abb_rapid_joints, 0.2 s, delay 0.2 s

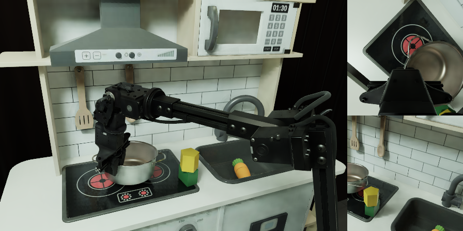R joints 33 16 -16 -3 79 -9, 335 207 70, 19 5 -98, 67 -74 9, 6. Camera -102 290 358, 84 -40 -38, -42 -91 4
MoveAbsJ [33.0,15.8,-15.6,-3.3,79.1,-9.3], vmax, fine, tool0;
g_MoveTo 6.2;

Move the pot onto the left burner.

MoveAbsJ [34.1,17.9,-18.6,-3.7,80.0,-8.1], vmax, fine, tool0;
g_MoveTo 0.0;
